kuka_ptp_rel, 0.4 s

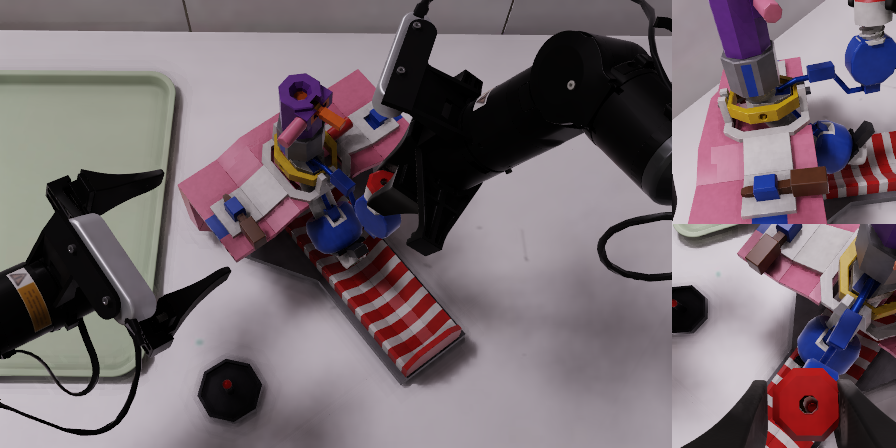R joints 26 101 -79 31 57 -61, 321 -39 206, 7 56 -83, 96 -25 -9, 28. L joints -1 82 -20 64 -54 -21, 283 137 197, 60 -74 -31, -80 -59 -15, 98. Camera -28 -8 864, 43 2 -90, 2 -100 -1

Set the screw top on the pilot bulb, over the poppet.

R: PTP_REL {A1 0.32, A2 0.17, A3 1.43, A4 0.77, A5 -1.66, A6 -0.60}
R: GRIP(17.9)
L: GRIP(99.5)
